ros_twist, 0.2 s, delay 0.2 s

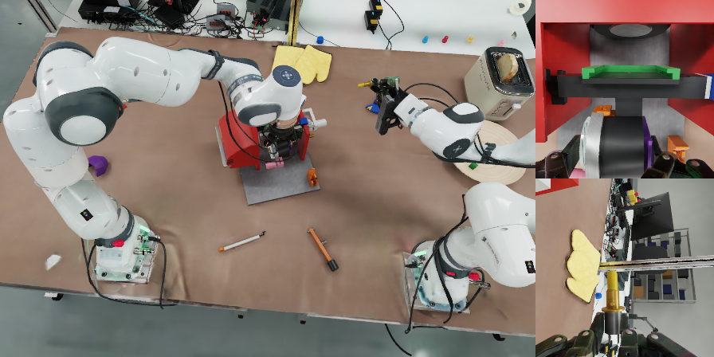R 494 -270 298, 84 47 -28, 26 10 96, 18. L 302 27 176, 4 1 -100, 33 -94 0, 68. Camera -283 28 1110, 44 3 -90, 9 -100 1

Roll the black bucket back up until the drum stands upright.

right_twist: {linear: {x: 0.000, y: 0.000, z: 0.000}, angular: {x: 0.00, y: 0.00, z: 0.00}}
right_gripper: {position: 0.000}
left_twist: {linear: {x: 0.021, y: 0.007, z: 0.029}, angular: {x: -0.15, y: 0.42, z: 0.01}}
left_gripper: {position: 0.028}
